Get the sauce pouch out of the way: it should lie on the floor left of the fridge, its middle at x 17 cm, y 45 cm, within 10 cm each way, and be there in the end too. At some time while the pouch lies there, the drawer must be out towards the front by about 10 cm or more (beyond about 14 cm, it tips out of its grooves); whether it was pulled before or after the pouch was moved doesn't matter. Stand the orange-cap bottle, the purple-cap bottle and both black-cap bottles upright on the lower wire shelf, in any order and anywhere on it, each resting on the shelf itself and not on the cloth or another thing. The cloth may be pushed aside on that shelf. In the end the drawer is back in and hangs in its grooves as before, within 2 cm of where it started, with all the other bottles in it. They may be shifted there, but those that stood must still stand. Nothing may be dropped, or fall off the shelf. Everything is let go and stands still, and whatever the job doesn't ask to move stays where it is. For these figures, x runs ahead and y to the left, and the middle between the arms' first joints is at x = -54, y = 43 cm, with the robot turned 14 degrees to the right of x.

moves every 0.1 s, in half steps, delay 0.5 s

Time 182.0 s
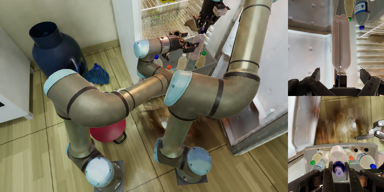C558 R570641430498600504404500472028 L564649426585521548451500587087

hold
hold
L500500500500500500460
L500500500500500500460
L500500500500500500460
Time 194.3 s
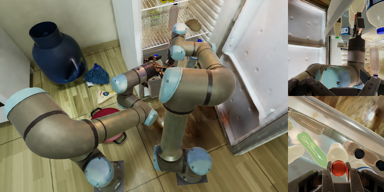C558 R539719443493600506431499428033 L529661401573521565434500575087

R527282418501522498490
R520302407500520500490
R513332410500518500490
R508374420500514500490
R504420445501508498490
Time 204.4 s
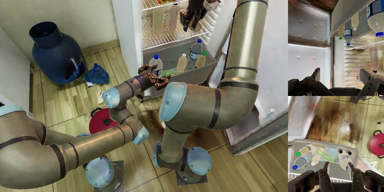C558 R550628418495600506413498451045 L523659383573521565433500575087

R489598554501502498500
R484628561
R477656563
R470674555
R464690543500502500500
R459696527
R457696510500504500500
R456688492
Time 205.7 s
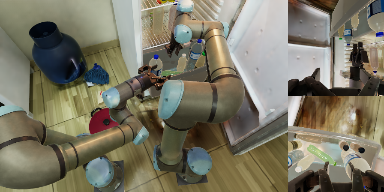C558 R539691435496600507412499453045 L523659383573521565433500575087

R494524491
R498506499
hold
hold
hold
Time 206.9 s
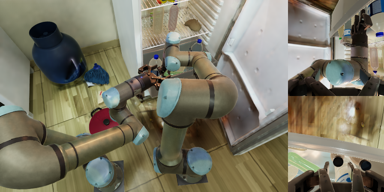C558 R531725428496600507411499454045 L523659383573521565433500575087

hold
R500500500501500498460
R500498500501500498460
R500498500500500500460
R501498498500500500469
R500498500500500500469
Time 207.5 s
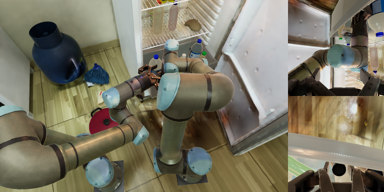C558 R531735429496600507411499454045 L523659383573521565433500575087

R500498500500502500469
hold
R502492504
R510468513
R523434523500504500490
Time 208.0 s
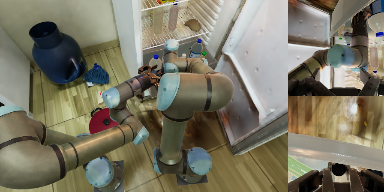C558 R531735429496600507411499454031 L523659383573521565433500575087

R535396529500506500490
R543366530498508499490
R550338523498508499490
R554316511498510499490
R559300495500512500490
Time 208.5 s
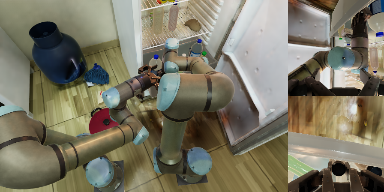C558 R532732430496600506411499455031 L523659383573521565433500575087

R555294477500512500490
R553294457500512500490
R545302441498510499490
R538318431498510499490
R529342426498508499490
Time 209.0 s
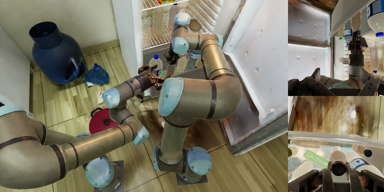C558 R542698434497600505408499461031 L523659383573521565433500575087

R522370429500508500490
R513404440
R507440460
R502474484
R502494497
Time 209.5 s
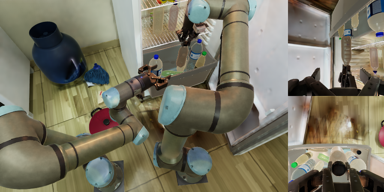C558 R553653423498600505405499468031 L523659383573521565433500575087

hold
hold
hold
hold
L508496509
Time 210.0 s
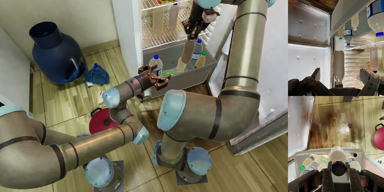C558 R555637413498600505404500471031 L523659383573521565433500575087

L539486532500502500500
L577474564500506500500
L610472594500508500500
L624478612500508500500
L626490619500508500500
L615502613500508500500
L593510596500506500500
L560510563
L527506531
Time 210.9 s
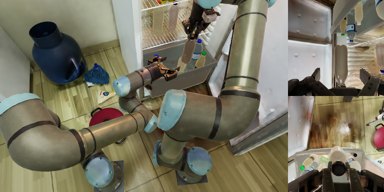C558 R555637413498600505404499471031 L537654395575521563436500577087

L507504508
hold
hold
hold
L499500502499502502460
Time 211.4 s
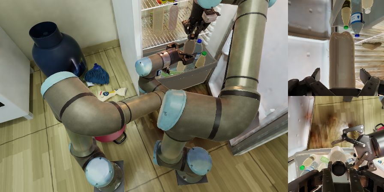C558 R555637413498600505404499471031 L559654415578520559440500580087

L499500502500502500460
L499498502500500500460
L500498500500500500460
L501502498499500502460
L501502498500502500460
L500500500500500500460
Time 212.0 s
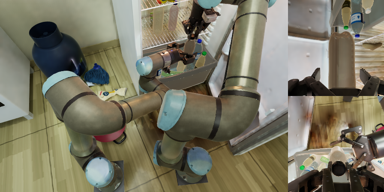C558 R555637413498600505404499471031 L559655416578521559440500580079

hold
hold
hold
hold
R498498499500502500514
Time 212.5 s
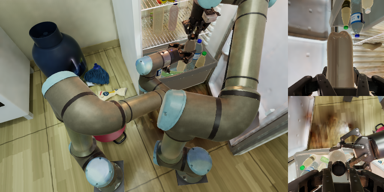C558 R555637413498600505404500471031 L559655416578521559440500580055

R498498499500502500509
R498486499500500500509
R500476500
R502468501
R502472501
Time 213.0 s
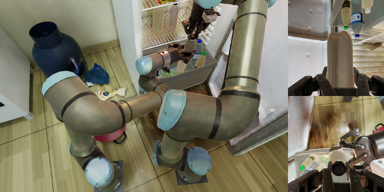C558 R555637413498600505404499471031 L559655416578521559440500580055

R502472501
R502484501
R502496504
R502504501
R502504501
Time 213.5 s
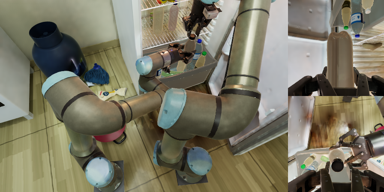C558 R555632413498600505404500471040 L559655416578521559440500580055

R502504501
R502504501
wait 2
L502500514500496500490
L508500552500488500490
L514500607499476502490
L515504655497464500490
L511508687497452500490
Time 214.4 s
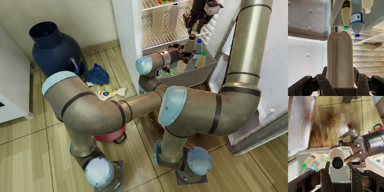C558 R555629413498600505404499471040 L559655416578521559440500580055

L501516700500446500490
L490522698500444500490
L478528687500446500490
L471532664500450500490
L467532633502456501490
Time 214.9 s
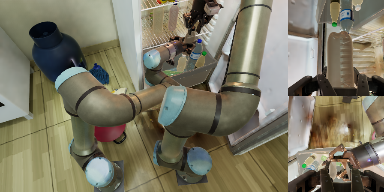C558 R555629413498600505404499471040 L561655437567522571427500568055

L469526597502466501490
L481518558502478501490
L492508524500490500490
L499502504
hold
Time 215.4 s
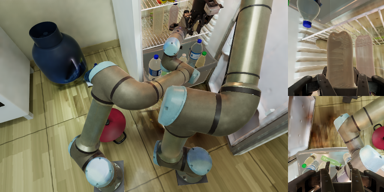C558 R555629413498600505404499471040 L557660479532522592405500532055

hold
hold
L501504498
L500514500
L500518500
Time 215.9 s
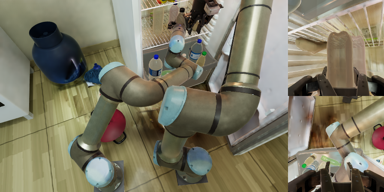C558 R555629413498600505404499471040 L554663489519521596402500519055

L502516501
L502510501
L502506501
L500504500
L500504500
L500502500500500500532
L500500500500500500532
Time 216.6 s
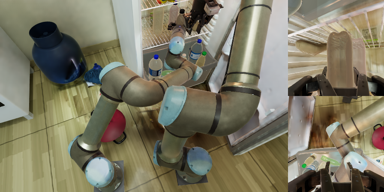C558 R555629413498600505404499471040 L554665489519521596402500520055

L500500500500500500532
L500500500500500500526
L500500500500500500514
hold
hold
hold
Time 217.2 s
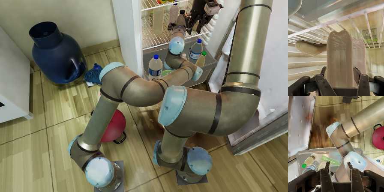C558 R555629413498600505404499471040 L554666489519521596402500520067

L500498497
L497492485500504500500
L494480465500506500500
L488464443500510500500
L483458424500512500500
L474454405500516500500
L468454387500516500500
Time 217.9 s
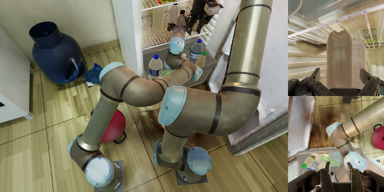C558 R555629413498600505404499471040 L554666489519521596402500520087

L460456374501518498500
L453464361501520498500
L443470351501520498500
L436478343500520500500
L430488341500520500500
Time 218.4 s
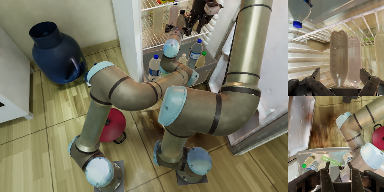C558 R555629413498600505404499471040 L550659473528522594404500529087

L426500340500522500500
L423510343500522500500
L424518349500520500500
L427526361501518498500
L433530373501516498500
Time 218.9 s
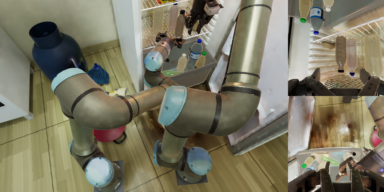C558 R555629413498600505404499471040 L538653441542521588410500543087

L440530391501514498500
L449526411500512500500
L462524434500508500500
L477516460
L491506483
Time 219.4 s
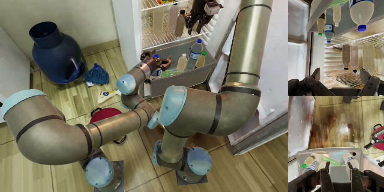C558 R555629413498600505404499471040 L523656409554522581417500556087

L495500496
hold
hold
hold
R497512508
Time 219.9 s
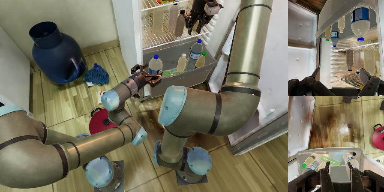C558 R555629413498600505404499471040 L512662390561521576422500562087

R485546529501500506500
R468596556500498513500
R446646574500496520500
R429686577497496523500
R415716566497496528500
R404732547495496529500
R396734521497496530500
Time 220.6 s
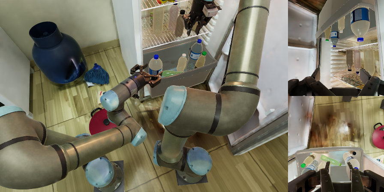C558 R554635416496600505404498471040 L512662390561521576422500562087

R395724493497496528500
R400700469498498526500
R414666457496498522500
R432624458497498518500
R456576469497498510500
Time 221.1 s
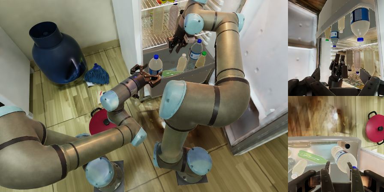C558 R536680431476597503408478469040 L512662390561521576422500562087

R479532484
R494506495
hold
hold
hold
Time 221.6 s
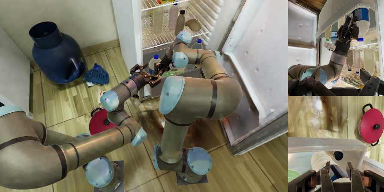C558 R517719424459591500414461468040 L512662390561521576422500562087

hold
hold
R493526500
R478574493
R471594488
R481562488
R495518496
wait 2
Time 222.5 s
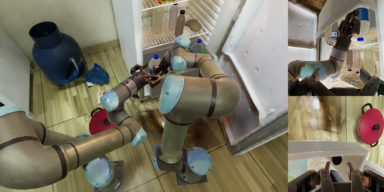C558 R514724423458591499414460468040 L512662390561521576422500562087

hold
R502500501500500500460
R502500501500500500460
R502500501500500500462
R502500501500500500466
R500500500500500500466
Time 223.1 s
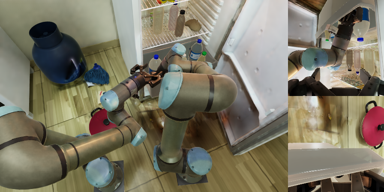C558 R511734421458591499414460468040 L512662390561521576422500562087

R500500500500500500466
R499468502
R500396500
R499328492
R498336486
R498412489
R498474496
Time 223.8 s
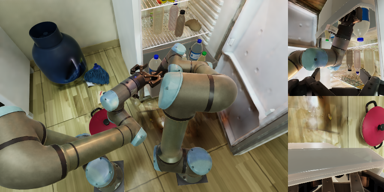C558 R512734421458591499414460468033 L512662390561521576422500562087

hold
hold
hold
R502480501500502500490
R510434507500510500490
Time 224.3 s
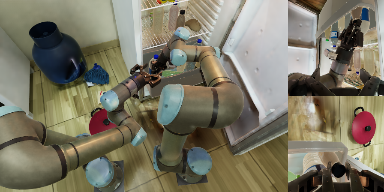C558 R511708420458591499414460468033 L512662390561521576422500562087

R518366509500520500490
R526304502500528500490
R527264481498534499490
R525248454498536499490
R520254427498538499490
R514282413499534502490
R509330416499528502490
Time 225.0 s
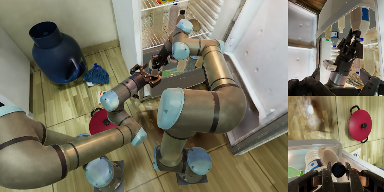C558 R513698420458591501413460473033 L512662390561521576422500562087

R503392440500516500490
R502454471500508500490
R502490494
hold
hold
